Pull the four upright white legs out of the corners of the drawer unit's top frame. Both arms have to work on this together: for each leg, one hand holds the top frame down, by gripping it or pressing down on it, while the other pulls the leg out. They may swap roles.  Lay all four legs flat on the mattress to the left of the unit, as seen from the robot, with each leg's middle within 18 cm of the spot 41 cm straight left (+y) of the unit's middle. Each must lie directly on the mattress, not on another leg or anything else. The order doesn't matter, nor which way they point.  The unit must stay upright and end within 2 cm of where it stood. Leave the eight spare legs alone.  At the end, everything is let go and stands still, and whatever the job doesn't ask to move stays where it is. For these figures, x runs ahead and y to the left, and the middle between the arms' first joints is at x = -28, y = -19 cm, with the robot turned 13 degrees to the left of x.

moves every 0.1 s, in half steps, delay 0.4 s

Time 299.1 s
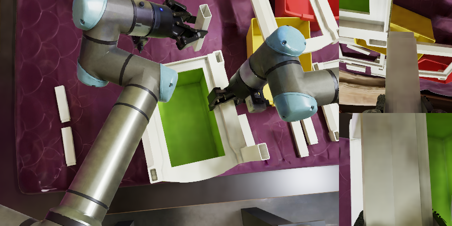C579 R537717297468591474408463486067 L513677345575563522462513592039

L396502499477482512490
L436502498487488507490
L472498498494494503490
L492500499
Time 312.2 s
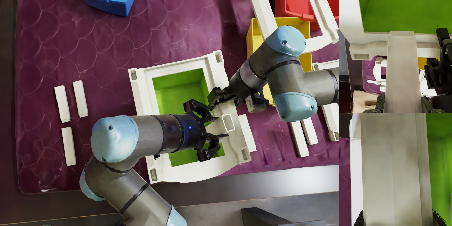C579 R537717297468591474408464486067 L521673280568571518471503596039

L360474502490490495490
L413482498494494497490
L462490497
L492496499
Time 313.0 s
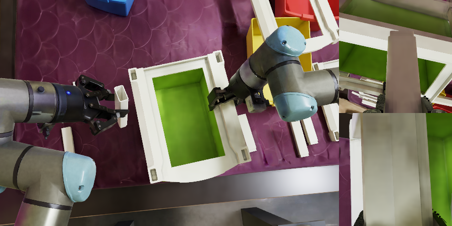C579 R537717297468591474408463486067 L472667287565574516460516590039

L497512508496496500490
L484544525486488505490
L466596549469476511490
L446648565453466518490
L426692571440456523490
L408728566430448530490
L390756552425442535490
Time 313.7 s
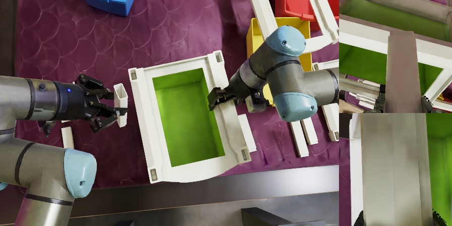C579 R537717297468591474408463486067 L469674291562577514454522586039

L378774527423440541490
L371780497424440543490
L369774469424444547490
L373758445428448547490
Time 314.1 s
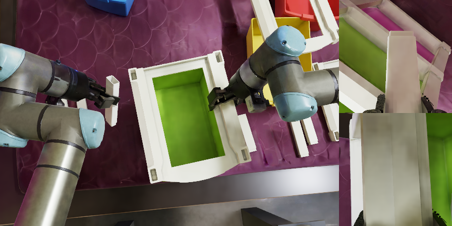C579 R537717297468591474408463486067 L454712303546589496426541554039

L381734426434456546490
L396702415443462541490
L412664417453470536490
L436622429464478527490
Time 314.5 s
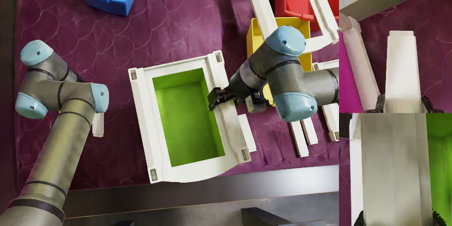C579 R537717297468591474408463486067 L431761300526590466405530505039

L460576453478488518490
L484534477491494507490
L495508494
hold
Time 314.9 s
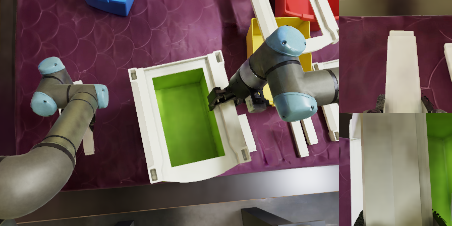C579 R537717297468591474408463486067 L414793285515581443402504479039

hold
hold
R500500500500500500521 L500514498
R500500500500500500521 L500526498
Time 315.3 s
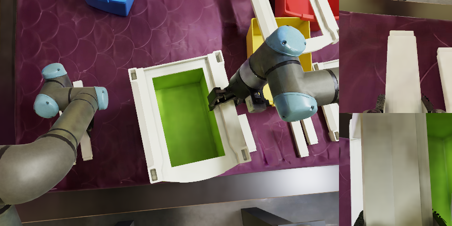C579 R537717297468591474408463486067 L412797283515579440403500477039

R500500500500500500521 L500536498
R500498500500500500513 L500530500
R500498500 L500524500
R500498500 L500520500
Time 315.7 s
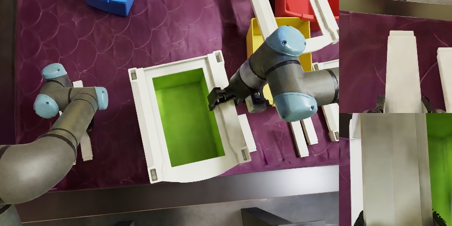C579 R537717297468591474408463486074 L412799283515579440403500477039

R504492504 L500514498500500500527
R507482505 L500510498500500500527
R509474509 L500504500500500500527
R511472509 L500504498498500500517
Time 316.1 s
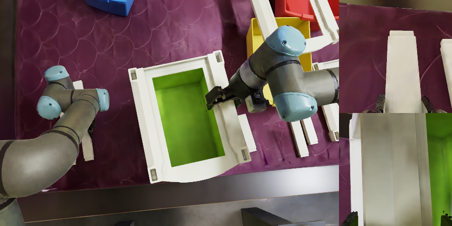C579 R537717297468591474408463486087 L412803283515579440403500477039

R511472509 L500500498
R511474507 L500496498
R509476507 L500492500
R511478507 L500490500
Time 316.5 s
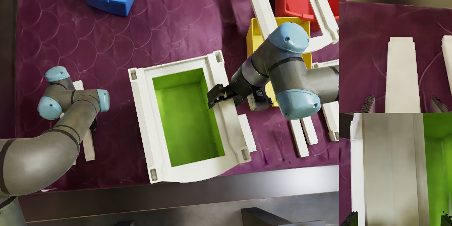C579 R538713298468591474408463486087 L412804283515579440403500477066

R508480505 L500490500
R508482505 L500492500
R508480505 L500482500
R511474509 L500474502
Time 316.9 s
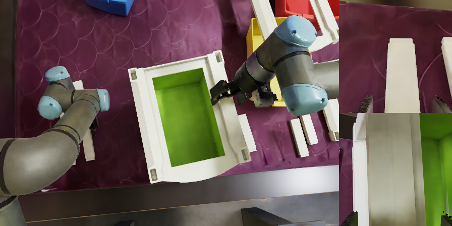C579 R540709299468591474408463486087 L412804283515578440403500477066

R511468509 L500466502
R513468509 L500466500
R511472507 L500468500
R508484505 L500480500
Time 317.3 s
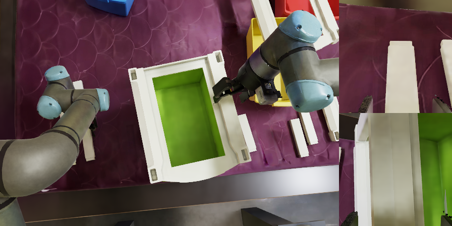C579 R541706300468591474408463486087 L412801282515578440403500477066

R502492504 L500492502
hold
hold
hold
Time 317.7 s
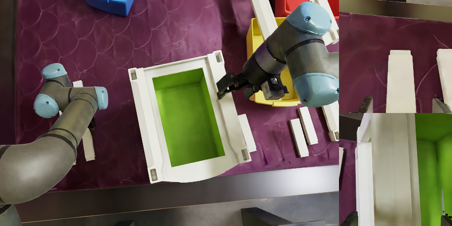C579 R543701301468591474408463486087 L412796282515578440403500477066

hold
L471460491
L410376460
L357304422
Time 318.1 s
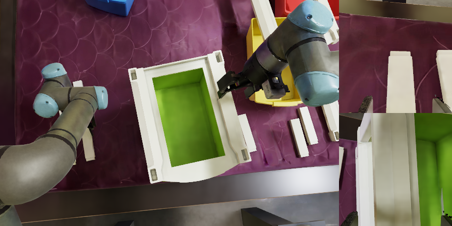C579 R543701302468591474408463486087 L412796283515578440403500477066

L370316415
L431402448
L482474483
hold
hold
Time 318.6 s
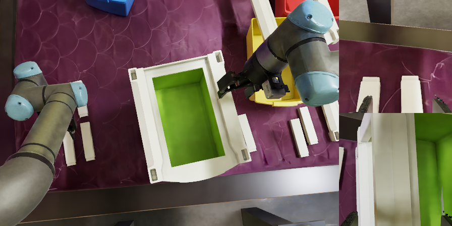C579 R543700302468591474408463486087 L393769272515579440403500476066

hold
hold
hold
hold
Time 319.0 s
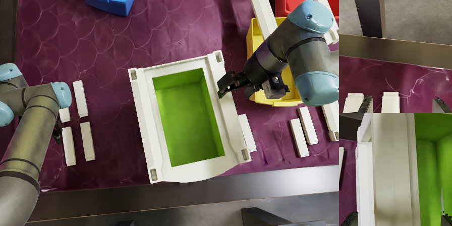C579 R543700302468591474408463486087 L390766270514579440403500477066

hold
hold
hold
hold
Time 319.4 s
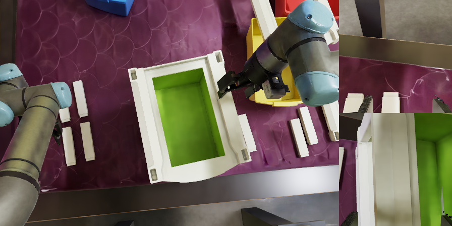C579 R543700302468591474408463486087 L390766270515579440403500477066

hold
hold
hold
hold
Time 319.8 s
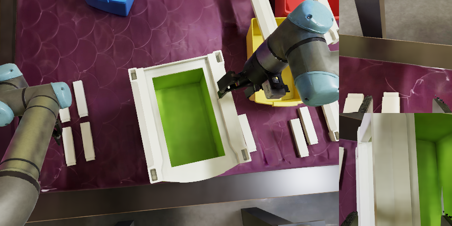C579 R543700302468591474408463486087 L390766270515579440403500477066

hold
hold
hold
hold
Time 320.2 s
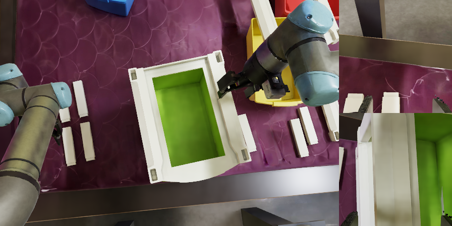C579 R543700302468591474408463486087 L390766270515579440403500477066

done
